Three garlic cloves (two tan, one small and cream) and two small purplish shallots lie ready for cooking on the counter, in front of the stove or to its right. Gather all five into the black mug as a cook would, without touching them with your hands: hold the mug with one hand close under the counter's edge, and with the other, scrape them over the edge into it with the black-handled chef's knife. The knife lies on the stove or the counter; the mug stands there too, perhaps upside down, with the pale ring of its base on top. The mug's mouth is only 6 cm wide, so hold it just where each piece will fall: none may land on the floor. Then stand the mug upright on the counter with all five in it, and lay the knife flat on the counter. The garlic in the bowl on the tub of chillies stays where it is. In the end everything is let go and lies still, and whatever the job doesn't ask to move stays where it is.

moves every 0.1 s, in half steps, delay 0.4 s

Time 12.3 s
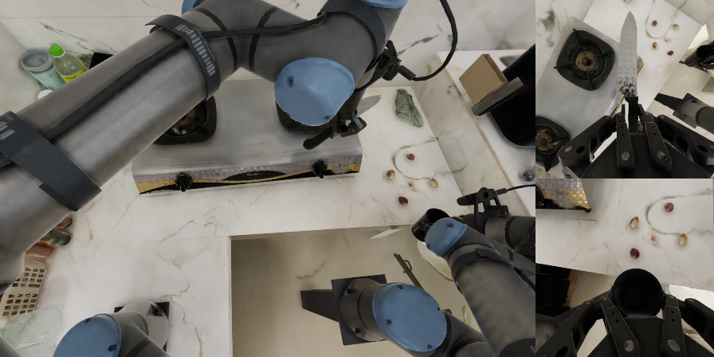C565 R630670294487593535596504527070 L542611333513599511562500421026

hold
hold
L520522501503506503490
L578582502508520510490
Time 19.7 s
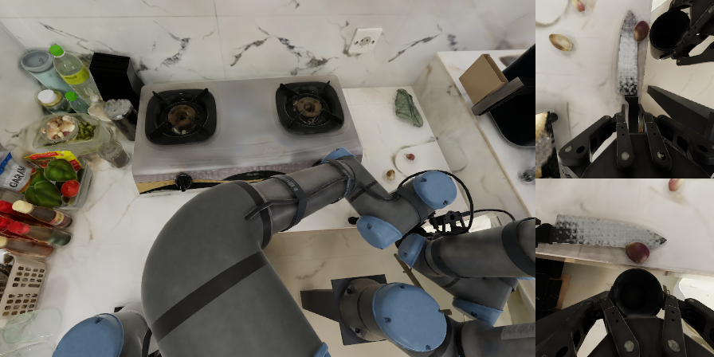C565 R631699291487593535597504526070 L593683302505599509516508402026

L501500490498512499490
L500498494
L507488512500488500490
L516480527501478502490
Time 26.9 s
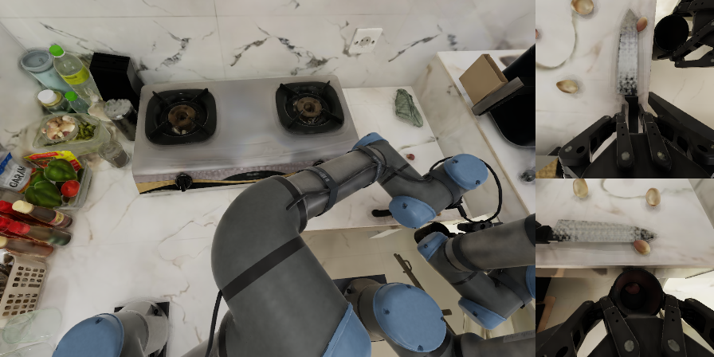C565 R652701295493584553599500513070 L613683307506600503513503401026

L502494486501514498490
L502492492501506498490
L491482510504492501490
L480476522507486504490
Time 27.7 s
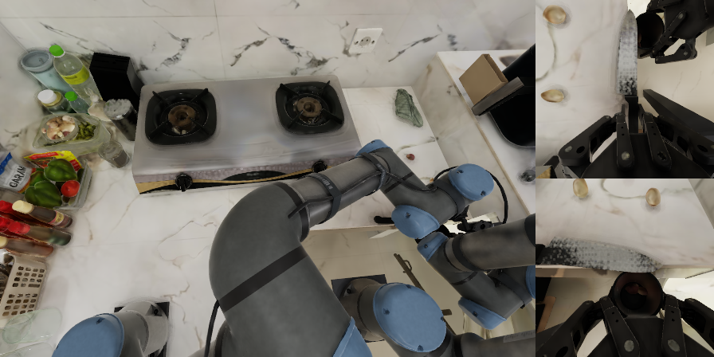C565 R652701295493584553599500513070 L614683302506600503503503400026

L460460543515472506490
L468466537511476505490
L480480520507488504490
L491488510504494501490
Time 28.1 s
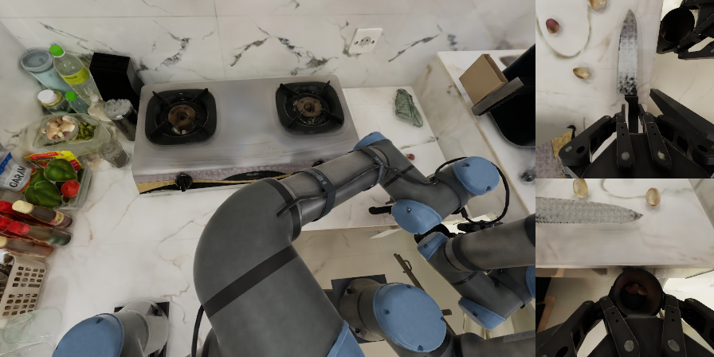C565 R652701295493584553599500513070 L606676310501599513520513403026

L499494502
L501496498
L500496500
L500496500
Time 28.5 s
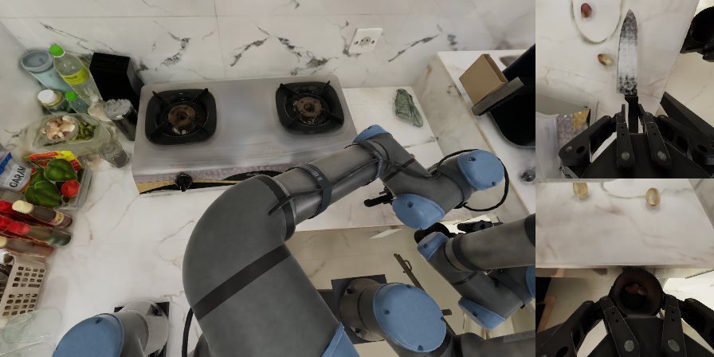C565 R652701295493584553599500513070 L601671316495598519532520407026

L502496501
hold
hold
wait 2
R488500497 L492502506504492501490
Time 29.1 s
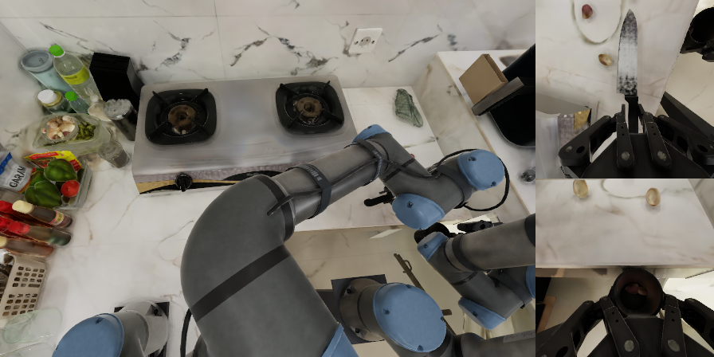C565 R652701295493584553599500513070 L601671316496598520532520407026

R479500494 L484504514508484502490
R469500492 L477508519511476505490
R469502494498500499490 L476510521511476505490
R469502494 L474512520511476505490
R468502496496502499490 L474514520511476505490
R468500498 L474516520511474505490
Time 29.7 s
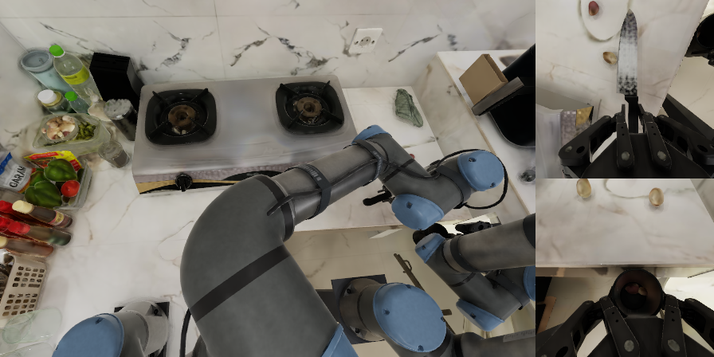C565 R650700294493584553599500513070 L599671317494597522538523410026

R467500500 L474516520511474507490
R469500500 L474514520511476505490
R468502502498500501490 L474514520511476505490
R479502503 L479522515507480504490
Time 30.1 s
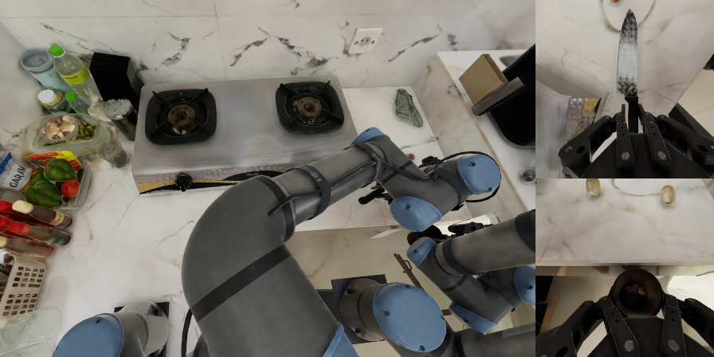C565 R644700293494585552599500512070 L595672321488595528550530419026

R489502501 L486528513505484503490
L494536507501494502490
L498536501
L499540498
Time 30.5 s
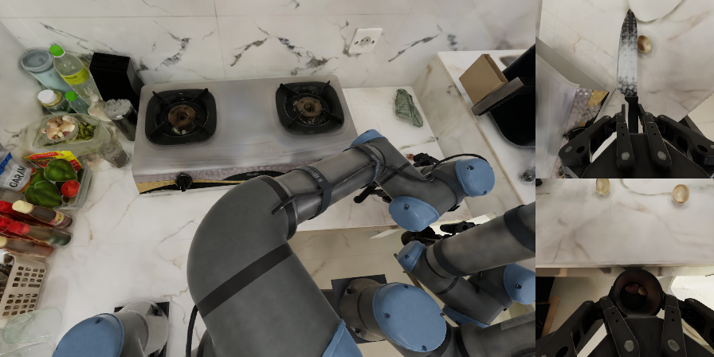C565 R639700293494585552599501511070 L591673324481593532561537430026

L499540496
L506530491498504499490
L512520487497508497490
L515510483495512497490
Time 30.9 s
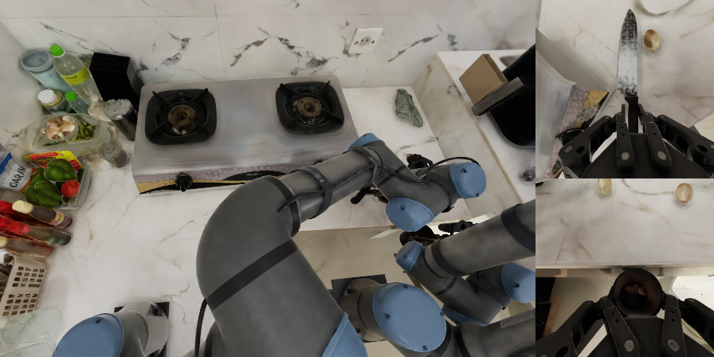C565 R638700293493586551599501511070 L590678326478592533563539433026

L513508483495512497490
L515502483495512497490
L515502483495512495490
L515502483493514494490
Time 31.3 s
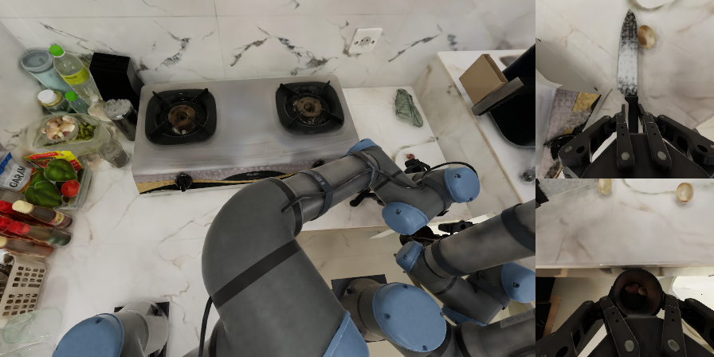C565 R638700293493586551599501511070 L591682324480593532562537431026

L513502483493514494490
L512502485493514496490
L512502485495514497490
L512502485493514496490
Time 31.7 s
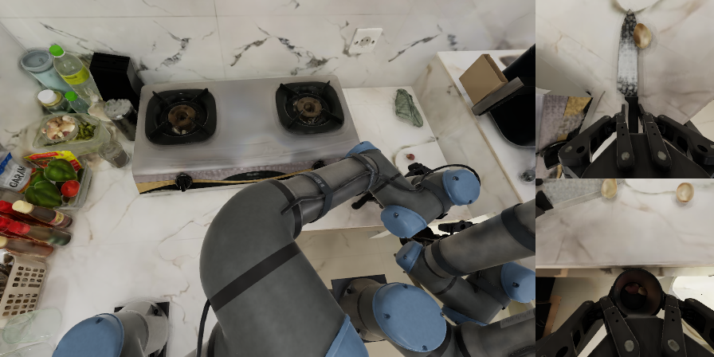C565 R638700293493586551599501511070 L594683322485594530557533425026

L513502483493514496490
L511502482493514496490
L510502484493514496490
L508502484493514496490
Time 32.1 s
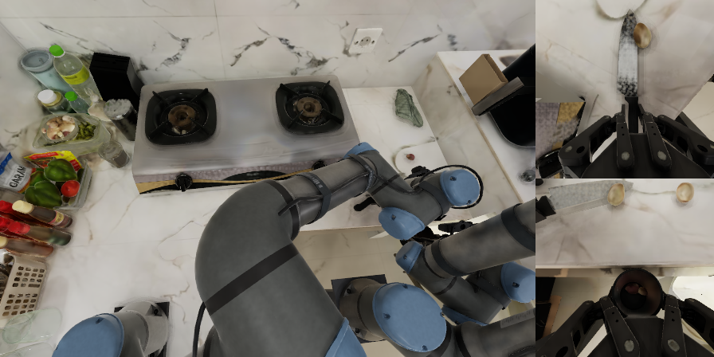C565 R638700293493586551599501511070 L596683319490596528551529419026

L510500484493514496490
L508502484493514496490
L508502486493514496490
L505502489494510498490
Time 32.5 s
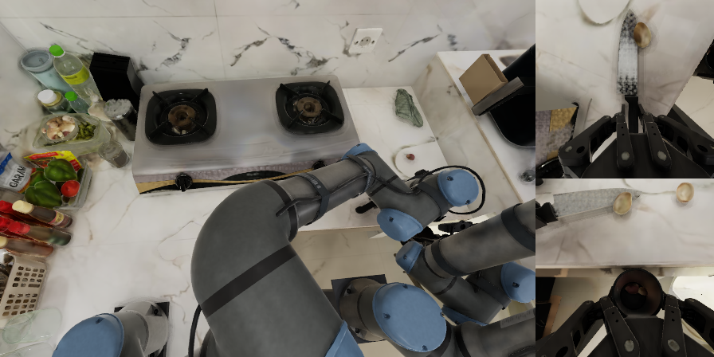C565 R638700293493586551599501511070 L598683316495597524544523413026

L504502491496510499490
L504502491496510499490
L505502489495510497490
L503500488494508498490
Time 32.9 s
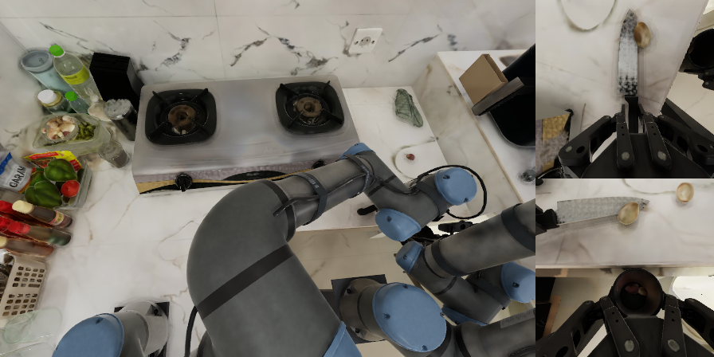C565 R638700293493586551599501511070 L600683313499598520537519409026

L503502490494508498490
L503502490496508499490
L504502493496508499490
L502502494496506499490
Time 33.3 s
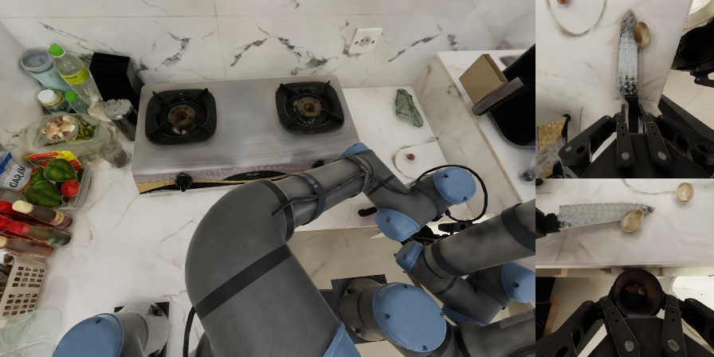C565 R638700293493586551599501511070 L601683311502599517531516406026

L502502494496506499490
L500502494496506499490
L502502494498506499490
L502502494498504499490
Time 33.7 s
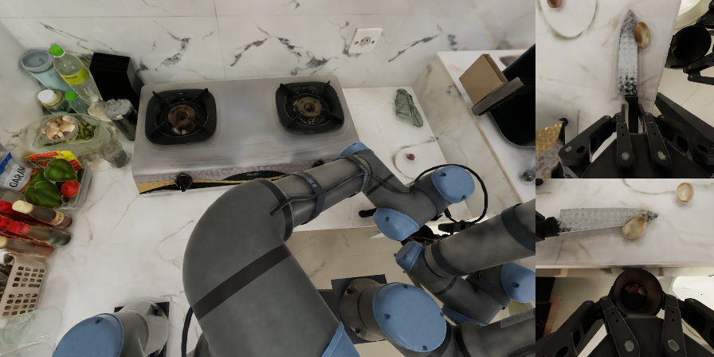C565 R638700293493586551599501511070 L602683310503599514527513405026

L502502494498504499490
L500502492496504499490
L500502492496506499490
L500502494496506501490
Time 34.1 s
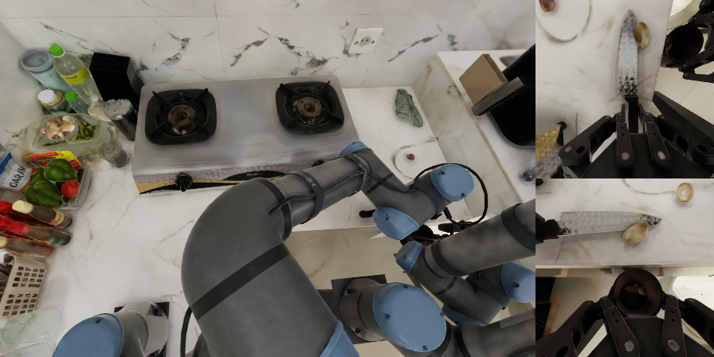C565 R638700293493586551599501511070 L602683309504599512523511403026

L501502496496506501490
L501502496
L500506494498504499490
L499506496
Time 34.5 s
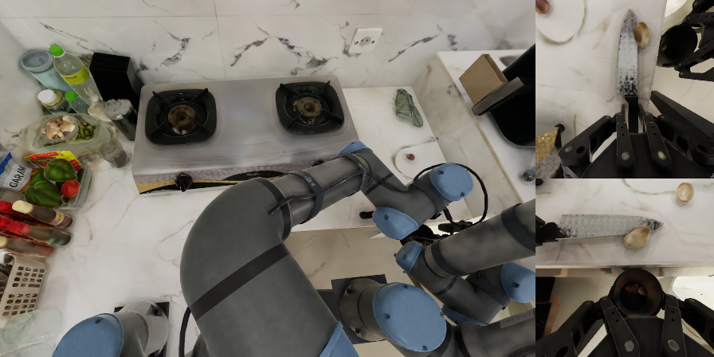C565 R638700293493586551599501511070 L602683307505599510521509403026

L499504496
hold
hold
hold
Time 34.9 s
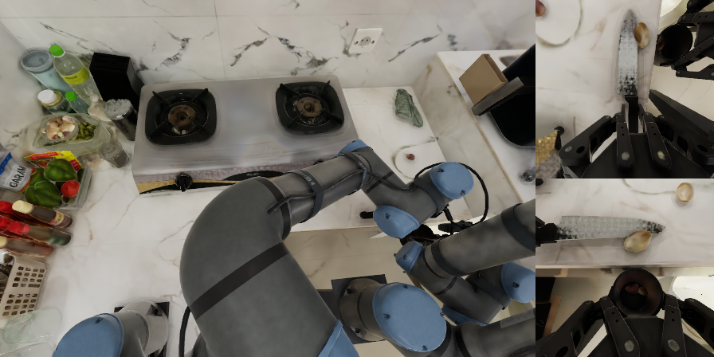C565 R638700293493586551599501511070 L603683307506599509518508402026

L503502490498502499490
L503502480496504499490
L503502472496506499490
L503500472496508499490
L503500474496508499490
L505500474496508499490
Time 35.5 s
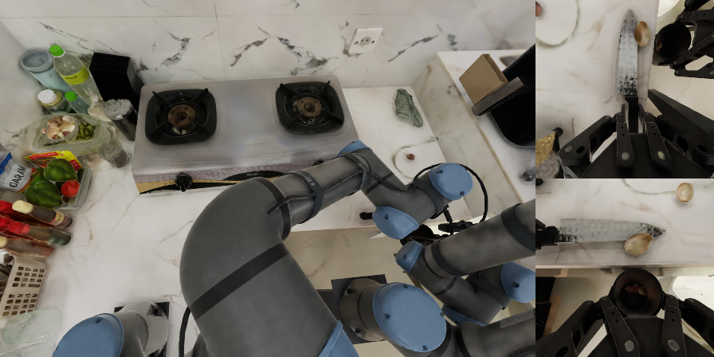C565 R638700293493586551599501511070 L603683306506599508517507402026

L502500478498510501490
L503500482498514501490
L501498490500510500490
L501494496
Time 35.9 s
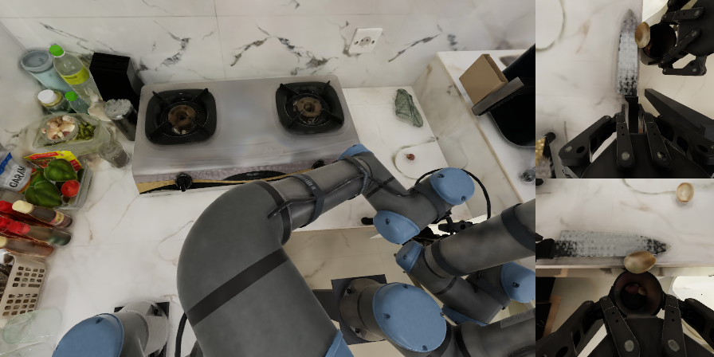C565 R638700293493586551599501511070 L604683301507600505512504401026

L508482519504504499490
L514472541506508500490
L525458569510512501490
L527456579512514501490
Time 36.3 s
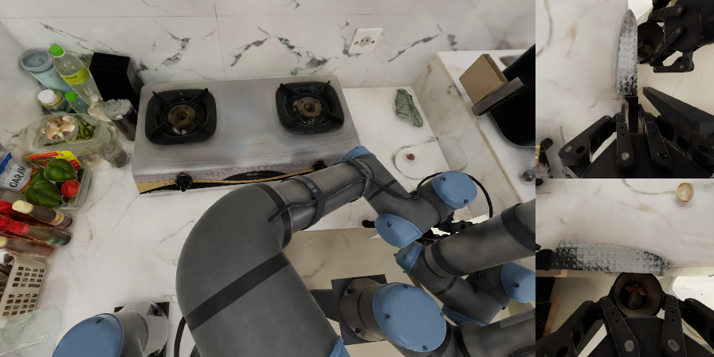C565 R638700293493586551599501511070 L604683298507600504506503400026

L533448589515516500490
L533448589513516499490
L533448589513516499490
L533450589513516499490
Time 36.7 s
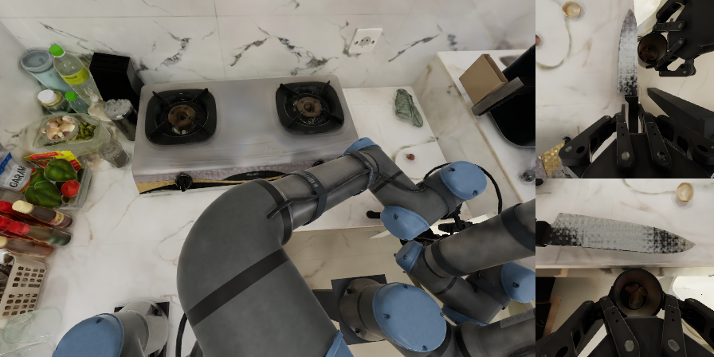C565 R638700293493586551599501511070 L607677305508599508501508400026

L525458577513514499490
L522466566510510501490
L511484536506506502490
L504496518
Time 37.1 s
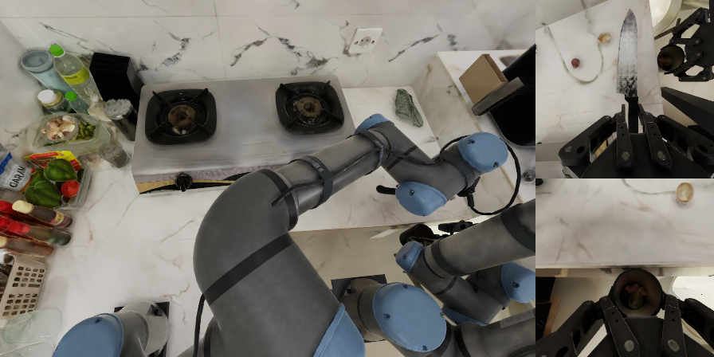C565 R638700293493586551599501511070 L613666321510598516491516402026

L498508501
L498504501
hold
hold
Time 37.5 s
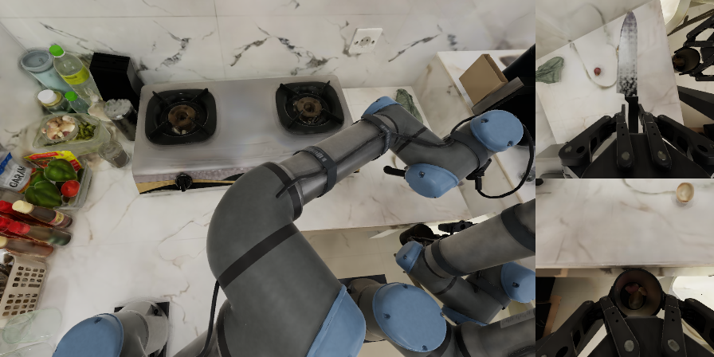C565 R638700293493586551599501511070 L617660331512597521485522404026

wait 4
R508500500 L504508509501502498490
R516500500501502498490 L509514519502504499490
R525498500 L512520526504504499490
R523498500 L512516524504504499490
R523498500500502500490 L510516525504504499490
R522498502 L510514525504504499490
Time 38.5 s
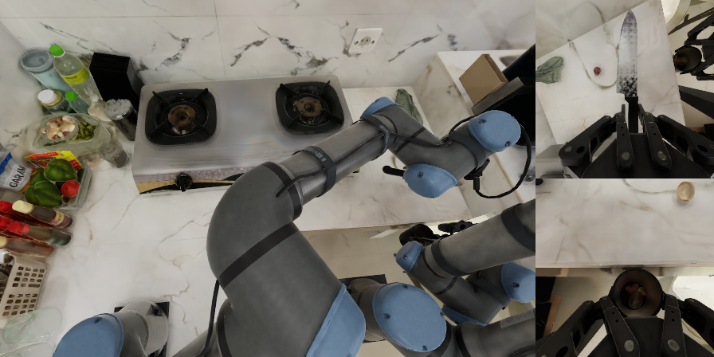C565 R639701293493586551599501512070 L617661332512597521484523404026

R524498502502504501490 L512516526504504501490
R524500502 L512516526504504499490
R523500500 L512516526504504499490
R523500500 L510516525504504499490
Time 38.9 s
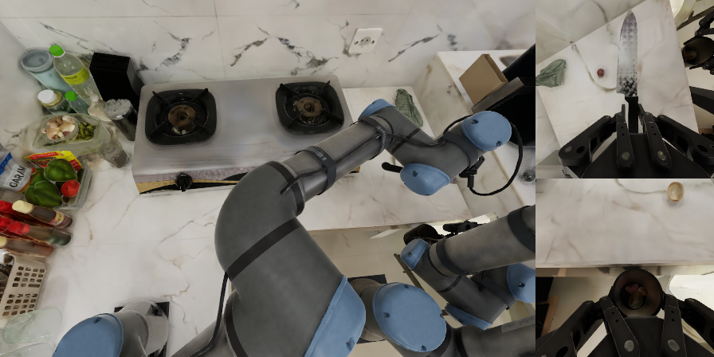C565 R642701293494586551599500510070 L619664337513596523482525405026

R522498502501502498490 L510516523504504501490
R522498504 L512516526504506499490
R522500504501504498490 L512516526504506499490
R524500502 L512516526504504499490
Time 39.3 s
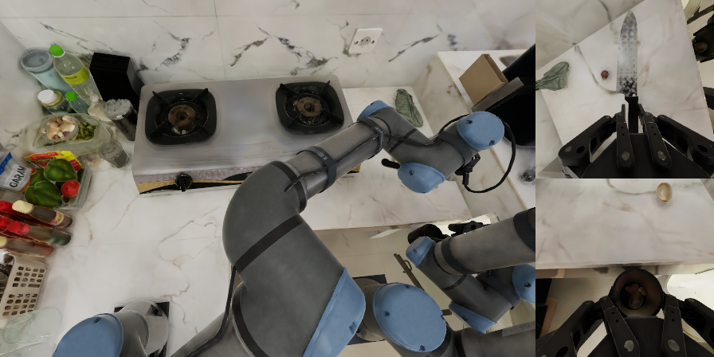C565 R646701293495585552600501509070 L621667341514596525479528406026

R524500504 L512516526504504499490
R524500504502502501490 L512518526504504499490
R523498506 L511518528504506499490
R522498504 L510516523504504499490
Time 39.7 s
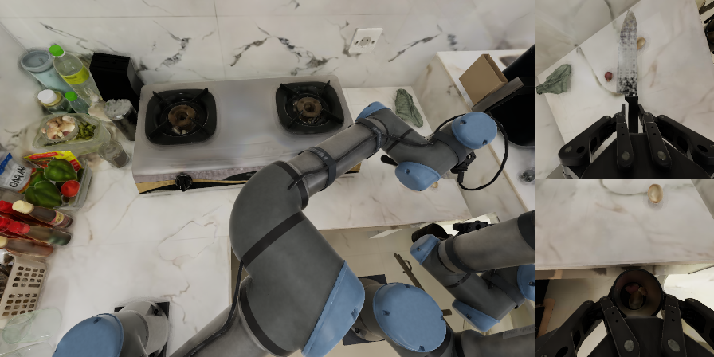C565 R650701294496585552600500508070 L623670346515595527476530408026

R514500502 L510516523504504499490
R508498502 L510516523504504499490
L509520521
L505526514504502501490
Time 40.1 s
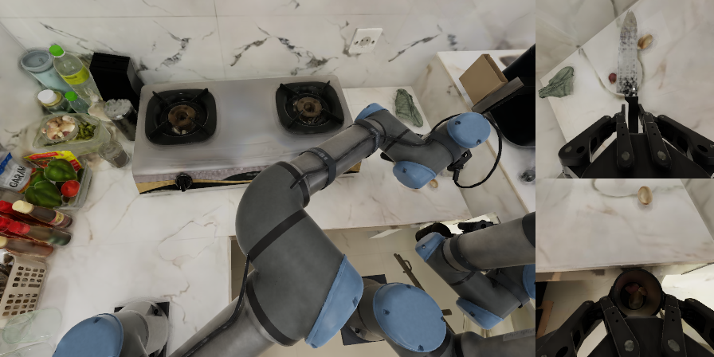C565 R654701295497585553600500507070 L625673350516594529474533409026

L503530505
L502532501
L500530492
L497528487498500499490
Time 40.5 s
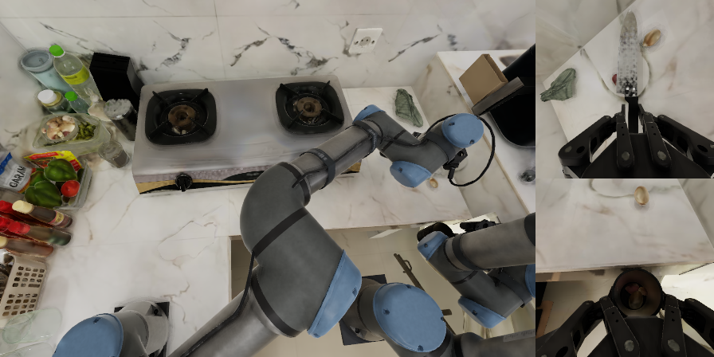C565 R655701295497585553600500507070 L626676354517593531472535411026

L496516476496498501490
L495502472494496500490
L494492467496494501490
L492494467496494501490
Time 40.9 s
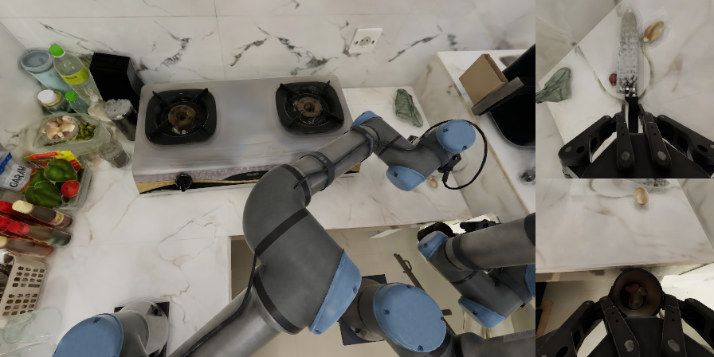C565 R655701295497585553600500507070 L626682354517593532472536411026

L495494465496494501490
L494494467494496500490
L496494468494496500490
L494494467496496501490
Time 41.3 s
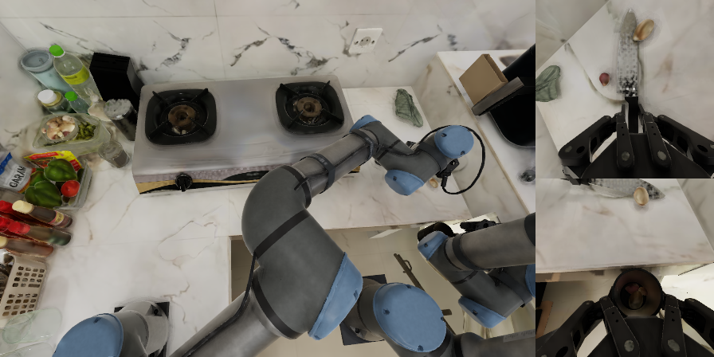C565 R655701295497585553600500507070 L625684350515594530474533409026

L496494468496494499490
L495494465496494499490
L496492468494494498490
L496492466496496501490
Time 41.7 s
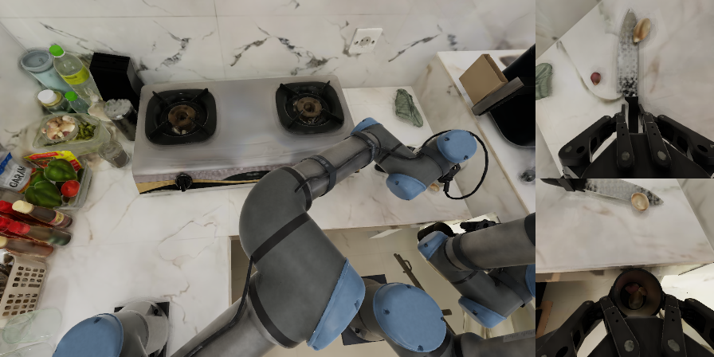C565 R655701295497585553600500507070 L624684344513595527476529407026

L496494468496496501490
L496496466496496501490
L494496467494494500490
L496494466494494500490
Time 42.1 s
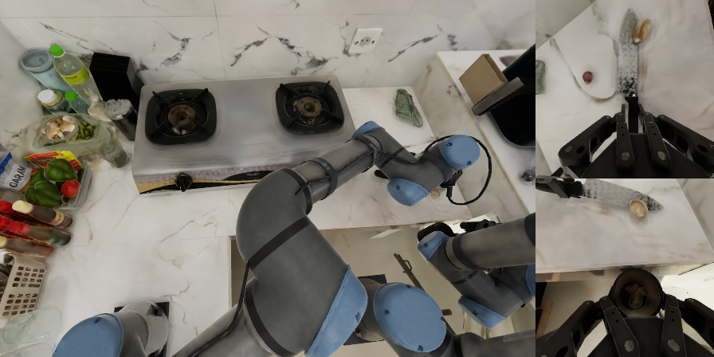C565 R655701295497585553600500507070 L622684339512596525479527406026

L496494466494494500490
L498494467496496501490
L498496477
L499494479498498499490
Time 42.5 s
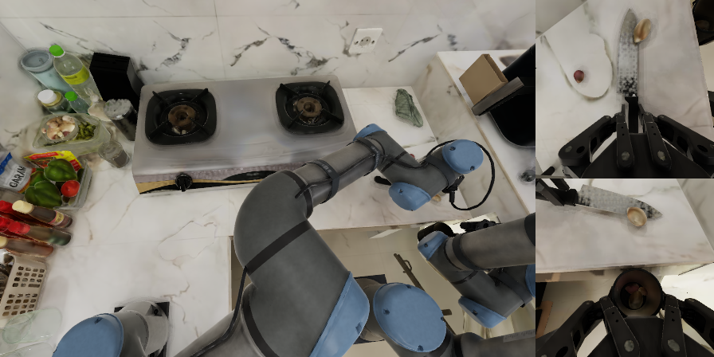C565 R655701295497585553600500507070 L621684333511597522482524404026

L499494481496496499490
L499494479
L499494479496496499490
L499496479
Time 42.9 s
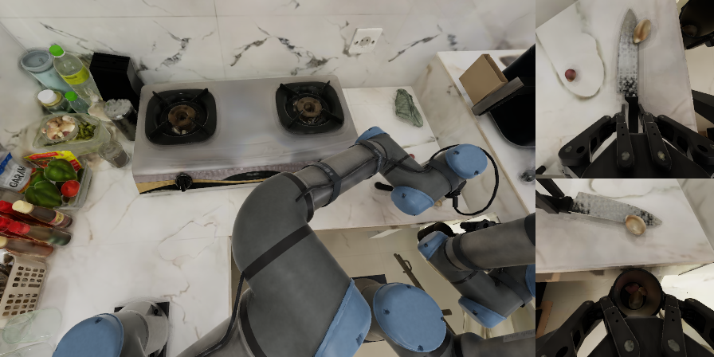C565 R655701295497585553600500507070 L620684328510598520484521404026

L501494482498496499490
L500494484
L500494485498498499490
L500494485
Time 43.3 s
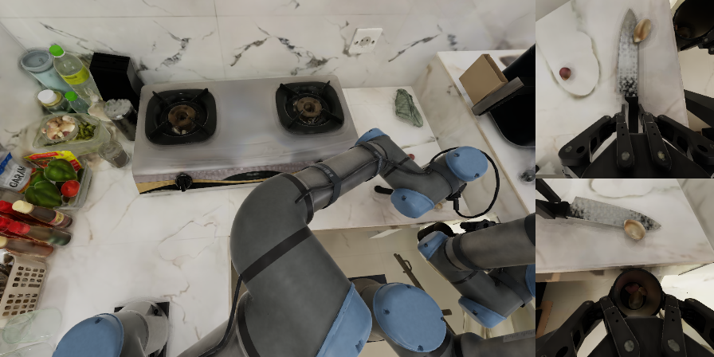C565 R655701295497585553600500507070 L620684325509598518486519403026

L500494485496498499490
L501494488
L501494490
L500494492
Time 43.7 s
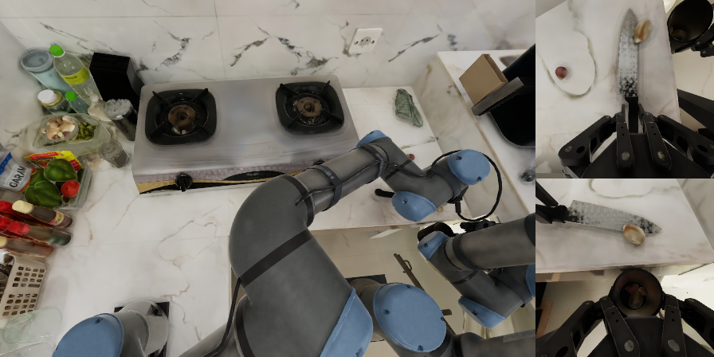C565 R655701295497585553600500507070 L620684322509598517488518402026

L502494492500498500490
L502494492
L502494492
L500496492498500499490
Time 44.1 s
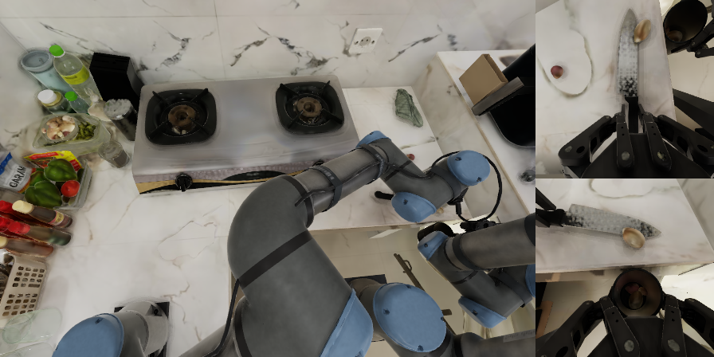C565 R655701295497585553600500507070 L619684321509598515488516402026

L500496492
L502494492
L500496494498498499490
L502494492
